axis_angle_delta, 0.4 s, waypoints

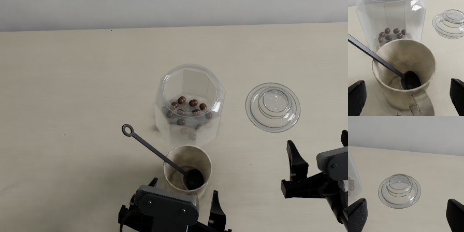R 432 -213 138, 89 18 -42, 20 -98 0, 82. L 363 -5 98, 83 -20 -52, -22 -97 3, 90. Camera 155 6 861, 41 1 -91, 1 -100 0

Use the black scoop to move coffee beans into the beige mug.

right gripper: 8.2
left position: -2.5 2.4 3.1; rotation: -0.87 -0.03 -0.50 15.4; gripper: 7.7
